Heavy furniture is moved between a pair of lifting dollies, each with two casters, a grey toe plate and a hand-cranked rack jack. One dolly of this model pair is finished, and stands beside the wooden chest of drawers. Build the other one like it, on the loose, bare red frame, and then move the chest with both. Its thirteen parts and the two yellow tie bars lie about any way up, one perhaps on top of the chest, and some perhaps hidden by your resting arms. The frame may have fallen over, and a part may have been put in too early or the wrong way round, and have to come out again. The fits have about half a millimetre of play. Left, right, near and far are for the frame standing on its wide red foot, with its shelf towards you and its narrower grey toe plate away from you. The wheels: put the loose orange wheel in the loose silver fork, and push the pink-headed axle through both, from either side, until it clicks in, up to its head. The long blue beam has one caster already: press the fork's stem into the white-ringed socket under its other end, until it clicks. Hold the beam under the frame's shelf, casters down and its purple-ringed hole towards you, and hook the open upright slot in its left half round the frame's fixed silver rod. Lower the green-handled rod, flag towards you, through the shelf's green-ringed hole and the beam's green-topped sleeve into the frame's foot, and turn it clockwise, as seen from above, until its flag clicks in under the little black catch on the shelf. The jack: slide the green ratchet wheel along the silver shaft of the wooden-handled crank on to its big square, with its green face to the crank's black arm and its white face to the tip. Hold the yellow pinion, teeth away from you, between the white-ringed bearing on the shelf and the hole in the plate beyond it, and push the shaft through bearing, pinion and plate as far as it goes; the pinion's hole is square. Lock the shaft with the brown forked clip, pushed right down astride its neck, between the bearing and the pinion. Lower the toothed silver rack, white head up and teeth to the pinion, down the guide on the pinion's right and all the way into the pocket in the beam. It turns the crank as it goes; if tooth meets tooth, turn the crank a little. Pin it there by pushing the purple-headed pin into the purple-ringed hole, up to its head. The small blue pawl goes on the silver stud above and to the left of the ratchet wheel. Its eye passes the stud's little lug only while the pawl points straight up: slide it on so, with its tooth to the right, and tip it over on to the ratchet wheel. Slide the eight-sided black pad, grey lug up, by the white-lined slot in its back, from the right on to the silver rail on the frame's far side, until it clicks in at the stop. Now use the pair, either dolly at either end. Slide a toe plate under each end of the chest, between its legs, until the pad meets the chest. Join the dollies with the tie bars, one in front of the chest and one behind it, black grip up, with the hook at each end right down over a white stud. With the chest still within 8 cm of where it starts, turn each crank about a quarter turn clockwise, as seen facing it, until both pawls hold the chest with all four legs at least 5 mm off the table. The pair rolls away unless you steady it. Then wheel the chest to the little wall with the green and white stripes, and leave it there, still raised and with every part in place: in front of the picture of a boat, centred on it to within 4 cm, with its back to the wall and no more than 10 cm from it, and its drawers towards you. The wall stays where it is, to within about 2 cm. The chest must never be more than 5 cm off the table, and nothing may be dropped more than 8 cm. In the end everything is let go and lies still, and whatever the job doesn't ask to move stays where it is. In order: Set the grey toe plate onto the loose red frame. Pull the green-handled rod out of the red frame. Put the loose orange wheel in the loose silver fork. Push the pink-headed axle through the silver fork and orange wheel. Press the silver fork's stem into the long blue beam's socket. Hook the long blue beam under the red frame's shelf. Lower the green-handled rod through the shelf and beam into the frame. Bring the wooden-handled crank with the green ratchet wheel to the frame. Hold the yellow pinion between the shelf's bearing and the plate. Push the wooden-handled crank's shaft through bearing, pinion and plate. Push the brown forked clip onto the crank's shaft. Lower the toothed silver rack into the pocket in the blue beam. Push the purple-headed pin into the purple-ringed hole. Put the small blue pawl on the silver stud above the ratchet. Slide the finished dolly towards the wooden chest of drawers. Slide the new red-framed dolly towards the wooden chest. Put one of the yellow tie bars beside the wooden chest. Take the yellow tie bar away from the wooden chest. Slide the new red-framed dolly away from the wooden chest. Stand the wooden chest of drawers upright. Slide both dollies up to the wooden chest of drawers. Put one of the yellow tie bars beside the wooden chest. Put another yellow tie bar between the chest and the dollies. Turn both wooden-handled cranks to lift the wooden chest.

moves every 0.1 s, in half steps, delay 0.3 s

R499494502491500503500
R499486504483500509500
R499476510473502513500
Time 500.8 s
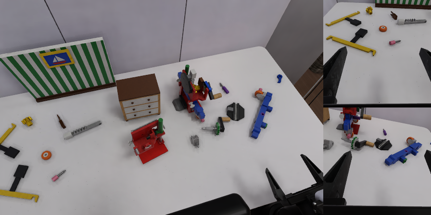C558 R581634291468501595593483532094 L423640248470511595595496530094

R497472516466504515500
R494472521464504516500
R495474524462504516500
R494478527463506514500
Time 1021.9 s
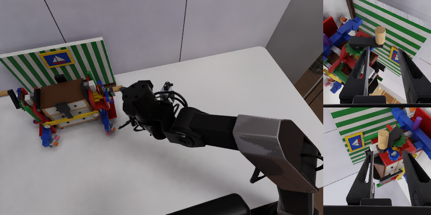C558 R475624334445544571515589457036 L385621329516555582483420557035

hold
hold
hold
hold
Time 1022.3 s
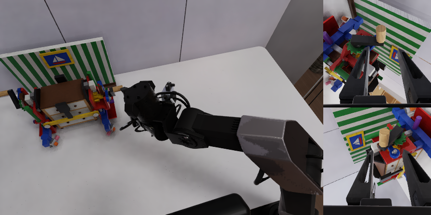C558 R475623333445543571515589457036 L385621328516555582483420558035

hold
hold
hold
hold
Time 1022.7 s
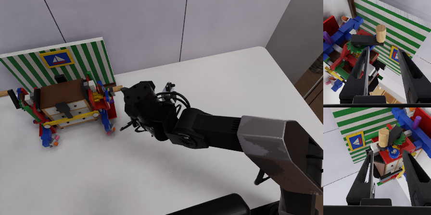C558 R475623333445544571515589457036 L385621328516555582483420558035

hold
hold
hold
hold
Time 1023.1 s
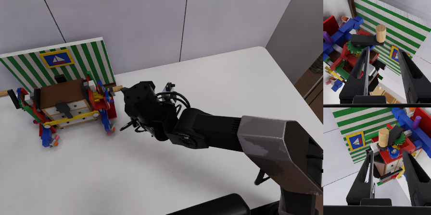C558 R475623333445544571515589457036 L385621328516555582484420558035

hold
hold
hold
hold
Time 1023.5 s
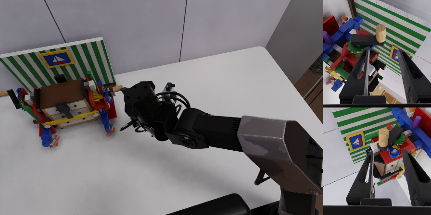C558 R475623333445544571515589457036 L385621328516555582484420558035

done
